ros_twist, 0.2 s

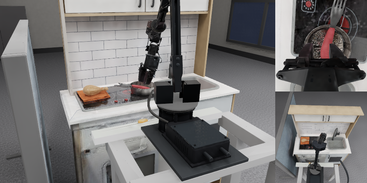R 302 -41 118, -1 25 -97, 99 16 4, 32. Camera -466 283 391, 87 -34 -36, -36 -93 0

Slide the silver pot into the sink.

twist: {linear: {x: -0.089, y: -0.047, z: 0.009}, angular: {x: -0.36, y: -0.16, z: 0.40}}
gripper: {position: 0.032}
